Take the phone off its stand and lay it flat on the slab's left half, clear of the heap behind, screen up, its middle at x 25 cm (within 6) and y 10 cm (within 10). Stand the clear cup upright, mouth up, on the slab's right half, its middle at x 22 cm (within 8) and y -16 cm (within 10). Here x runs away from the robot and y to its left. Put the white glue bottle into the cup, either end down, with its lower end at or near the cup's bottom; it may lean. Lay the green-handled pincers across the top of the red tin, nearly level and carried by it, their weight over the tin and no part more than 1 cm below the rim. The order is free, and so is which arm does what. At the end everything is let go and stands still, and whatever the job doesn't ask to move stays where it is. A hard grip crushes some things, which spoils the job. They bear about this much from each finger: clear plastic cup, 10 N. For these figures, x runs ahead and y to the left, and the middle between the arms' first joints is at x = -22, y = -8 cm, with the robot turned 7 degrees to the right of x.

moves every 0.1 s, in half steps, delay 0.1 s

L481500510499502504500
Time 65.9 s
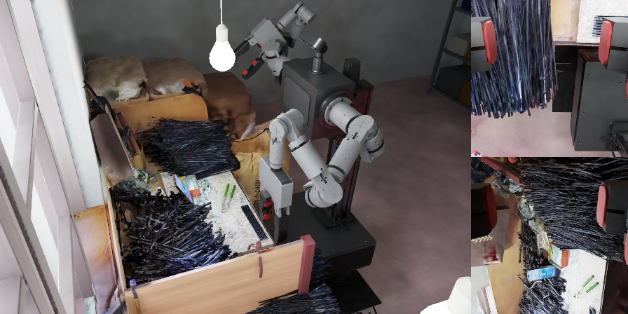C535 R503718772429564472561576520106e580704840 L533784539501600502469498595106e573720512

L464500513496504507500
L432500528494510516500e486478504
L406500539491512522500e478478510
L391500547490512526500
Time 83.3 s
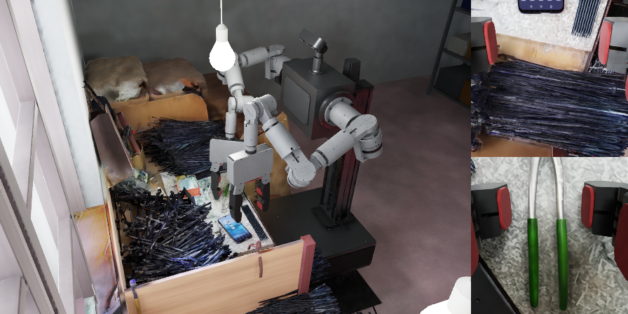C535 R487818625493597475402499520083e492684716 L511782558501600498588500547106e554712530

R500502500500500500487
R500502500500498500486
R500502500500498500494
R500504500500500500510
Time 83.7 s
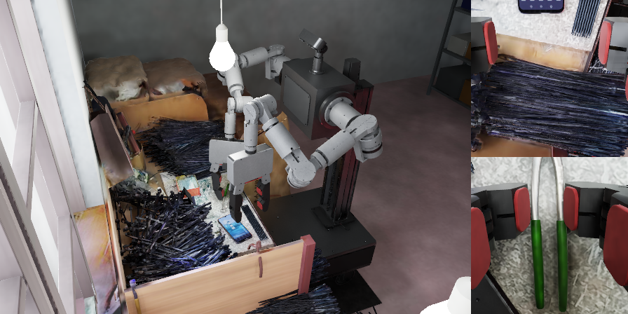C535 R487818625494597475402499520053e492684716 L511782558501600498588500547106e554712530

R500504500500500500487
R500504500500500500493
R500504500
R500504500500500500496
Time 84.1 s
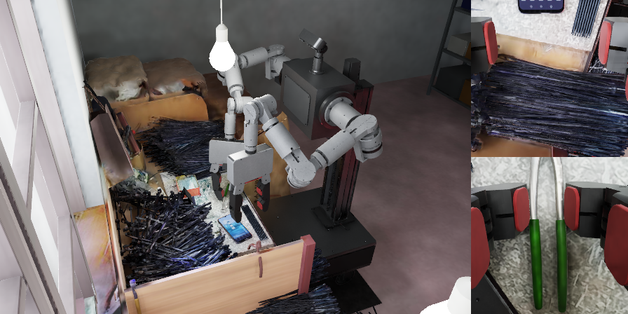C535 R487819625494597475402499520043e492685716 L511782558501600498588500547106e554712530

R500506500500500500490
R500508500500500500480
R500506500500500500472
R500504500500500500484
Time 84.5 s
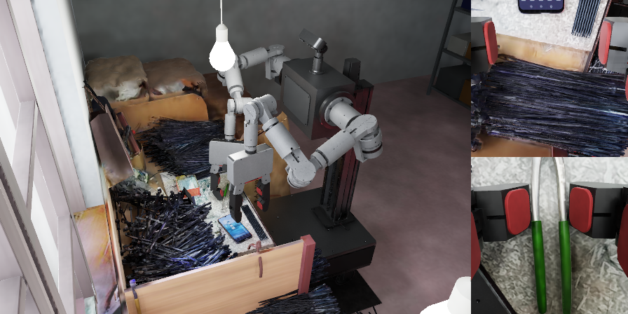C535 R488820625494597475402500520019e492685716 L511782558501600498588500547106e554712530

hold
hold
hold
R500488500
R500476500
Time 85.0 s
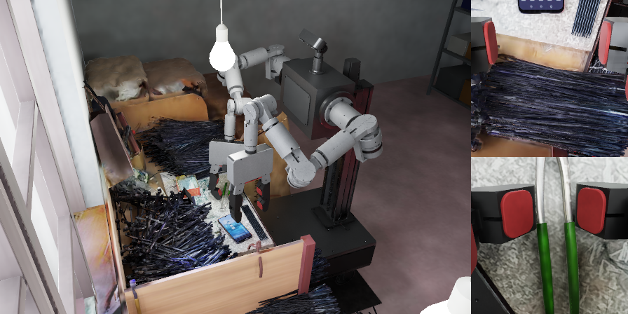C535 R487820626494597476402499521011e492685716 L511782558501600498588500547106e554712530

R499466499
R500460500
R500466500
R500474500
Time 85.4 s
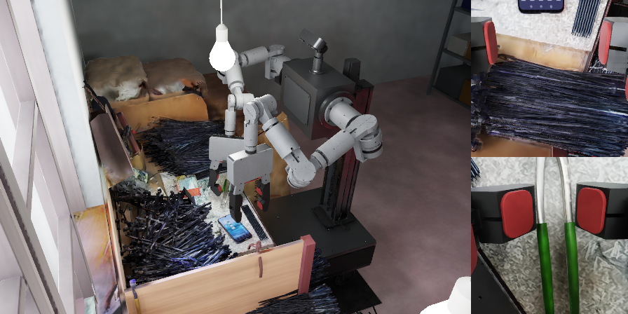C535 R488813625494597475402499520011e492682716 L511782558501600498588500547106e554712530

R500486500
R500494500
hold
hold
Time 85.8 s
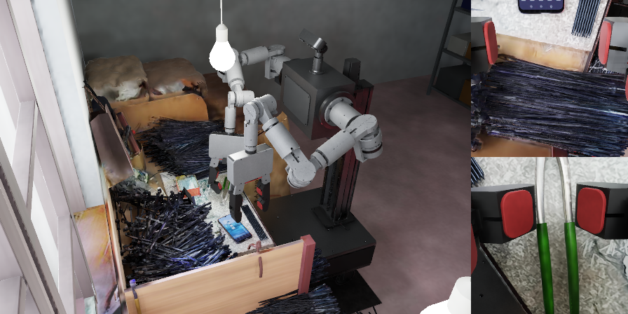C535 R487811625494597475402499520011e492680717 L511782558501600498588500547106e554712530

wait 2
R492492503500504500497
R485482505499508499497
R475468510497514500497
R468458512497520500497
R458450514499526499497
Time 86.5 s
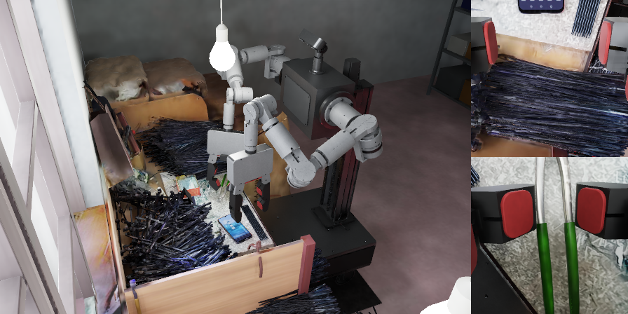C535 R484806627493597475404500528011e492676719 L511782558501600498588500547106e554712530

R456450517499530499497
R454460518496536499497e518452513
R454470518496538499497e523452507
R457480518497540497497
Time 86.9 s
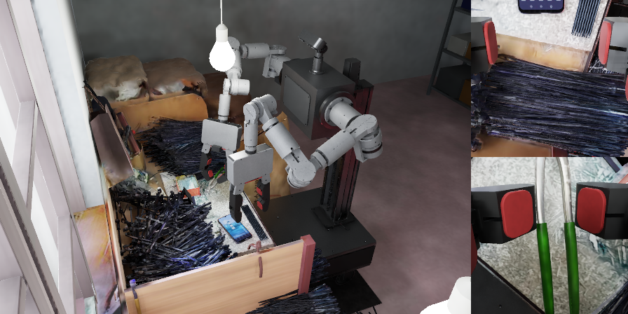C535 R475797630487596475413501549011e494669723 L511782558501600498588500547106e554712530

R461490516497542497497
R463496515496542499497
R464500513496542499497
R464502513497542497497
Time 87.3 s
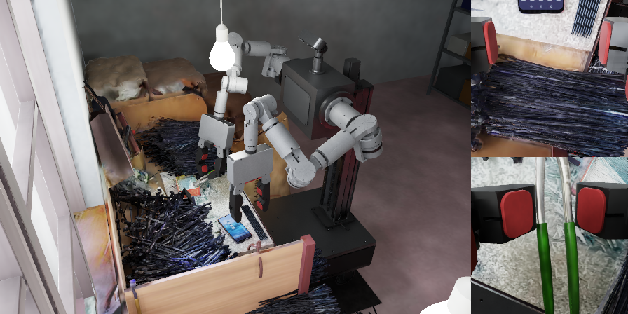C535 R466795634481596477433504574011e497664722 L511782558501600498588500547106e554712530

R464500513497540497497
R464500513496540499497
R463500515496542499497
R463500515496542499497
